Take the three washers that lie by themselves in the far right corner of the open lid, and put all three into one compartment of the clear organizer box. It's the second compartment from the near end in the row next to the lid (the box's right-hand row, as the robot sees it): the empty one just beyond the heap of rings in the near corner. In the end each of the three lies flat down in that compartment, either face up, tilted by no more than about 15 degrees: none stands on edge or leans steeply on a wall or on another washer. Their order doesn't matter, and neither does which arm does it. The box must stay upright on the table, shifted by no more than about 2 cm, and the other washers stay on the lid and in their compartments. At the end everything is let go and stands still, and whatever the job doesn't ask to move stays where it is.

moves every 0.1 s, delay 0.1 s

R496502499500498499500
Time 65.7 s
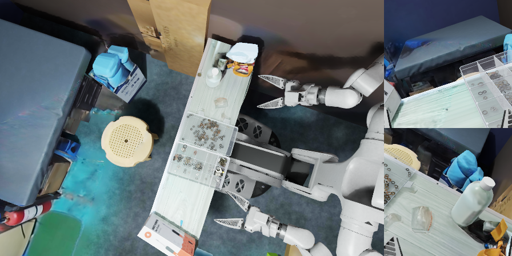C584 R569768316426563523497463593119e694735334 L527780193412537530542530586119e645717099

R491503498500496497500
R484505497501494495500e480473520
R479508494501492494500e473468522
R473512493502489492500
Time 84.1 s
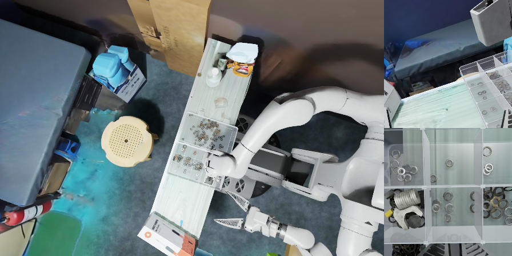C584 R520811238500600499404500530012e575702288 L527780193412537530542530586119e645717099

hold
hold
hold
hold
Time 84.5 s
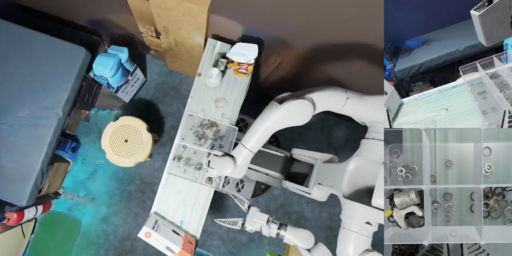C584 R520811239499600499405500530013e575702288 L527780193412537530542530586119e645717099

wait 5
R501492501
R501484502
R500472505
R500465508
R490470526498500501500
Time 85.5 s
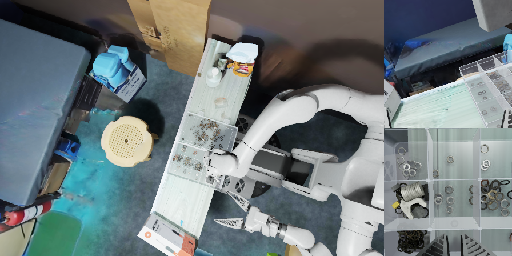C584 R521805240500600500405500530014e575698291 L527780193412537530542530586119e645717099

R482479542496500501500
R474492558495500502500
R471499561494500503500
R472503563494501503500
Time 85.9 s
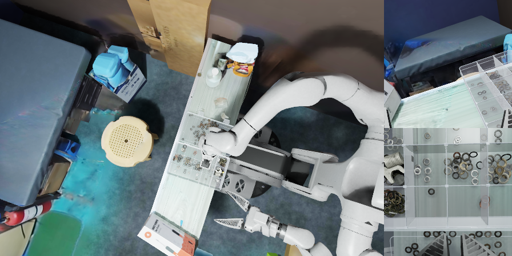C584 R514798257499600494405501530014e578692304 L527780193412537530542530586119e645717099

R472503563494501502500
R474510561495501502500
R476517558496500501500
R483524547
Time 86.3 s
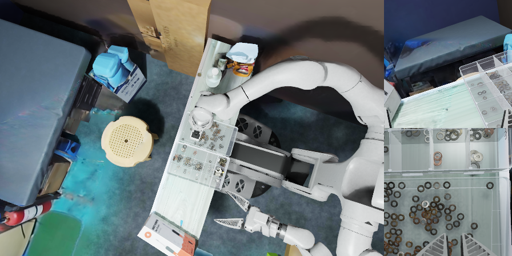C584 R504799278495599487405499531014e583695315 L527780193412537530542530586119e645717099

R487529537
R492528525
R495524519
R499516511
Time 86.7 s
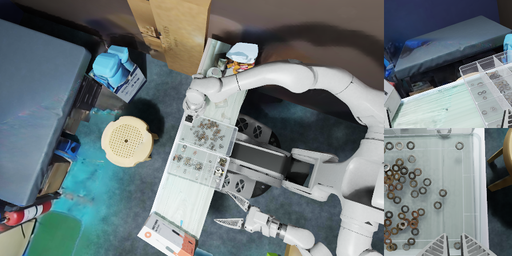C584 R497807293494599485405500531014e583705315 L527780193412537530542530586119e645717099

R502510506
R502505503
R502504503
R503503502
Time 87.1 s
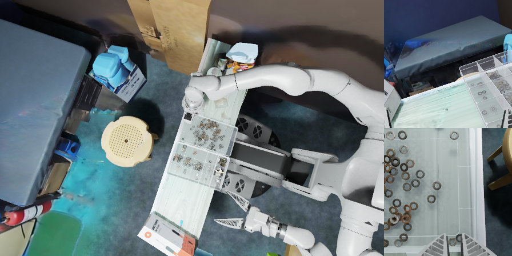C584 R496810296495599484405500531014e582709314 L527780193412537530542530586119e645717099

R503503502
R502503502
R501502501
R501502500
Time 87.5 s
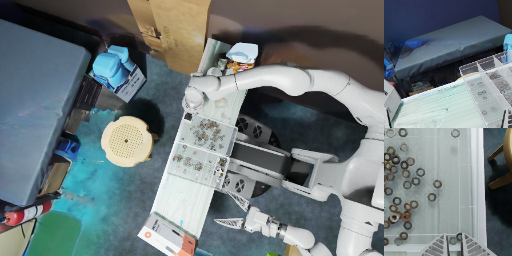C584 R497811296495599485405500531014e582709314 L527780193412537530542530586119e645717099

hold
hold
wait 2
R500502500500500500487
R500504500500500501487
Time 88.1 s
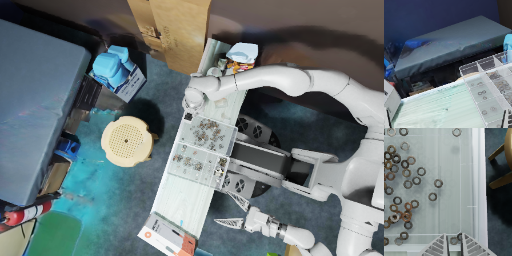C584 R497811296495599485405500530008e582710314 L527780193412537530542530586119e645717099

R500507499
R501509500
R501508501
R500507500
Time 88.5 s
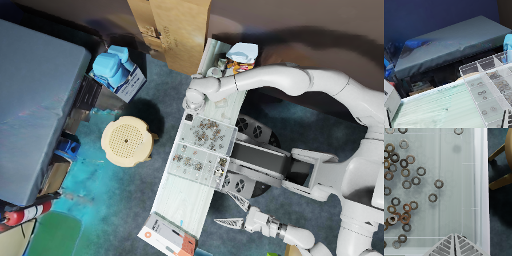C584 R497814296495599485405499530000e583710314 L527780193412537530542530586119e645717099

R499505500
R499504500
R499502500
R499502500
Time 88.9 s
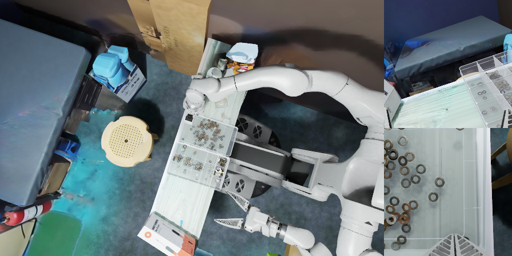C584 R497816296495599485405500530000e583712314 L527780193412537530542530586119e645717099

R499502500
R499502500
R500501500
R501501499
R504500497
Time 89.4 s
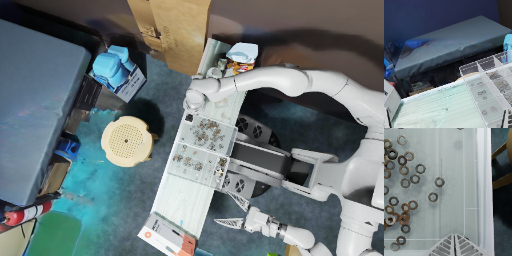C584 R497816296495599485405499530000e583712314 L527780193412537530542530586119e645717099

R506500495
R508500494
R510500493
R509500494e501489504
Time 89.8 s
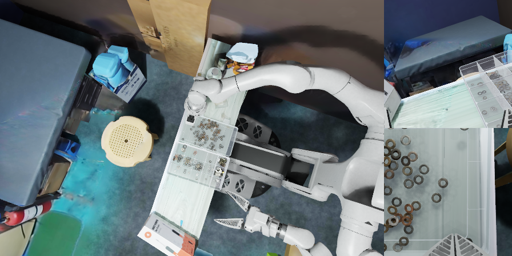C584 R498816295494599486405498530000e584709316 L527780193412537530542530586119e645717099

R508500495e500491502
R505498496
R503496496
R502494499
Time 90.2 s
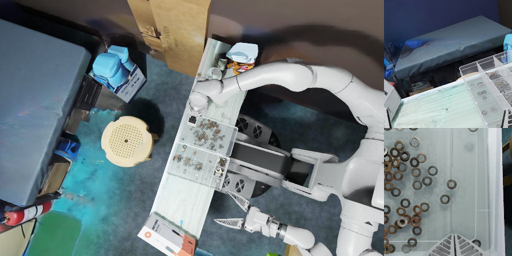C584 R500816294494599486405499530000e584707318 L527780193412537530542530586119e645717099

R500493502
R498494504499501500515
R497496504499501500515
R498498502500501500513
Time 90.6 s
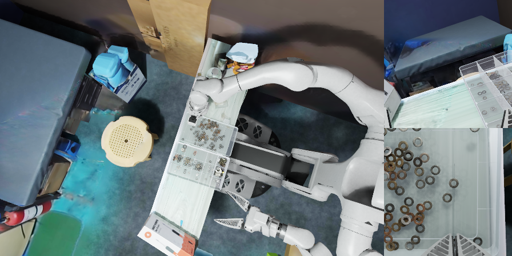C584 R501815295495599485405500530007e584706318 L527780193412537530542530586119e645717099

hold
hold
hold
hold
hold
